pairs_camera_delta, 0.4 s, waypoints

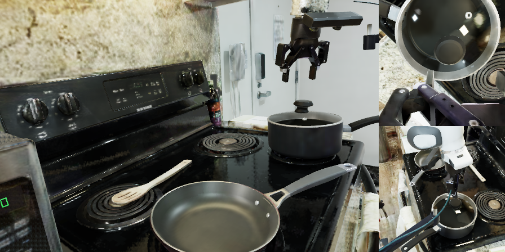R 312 -133 731, 4 92 40, -97 13 -19, 81. Camera 364, -9 -96 -26

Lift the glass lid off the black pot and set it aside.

position x=+11 y=-3 z=-4 rotation rx=+0.5 ry=+4.2 rz=+0.4 grip=-1
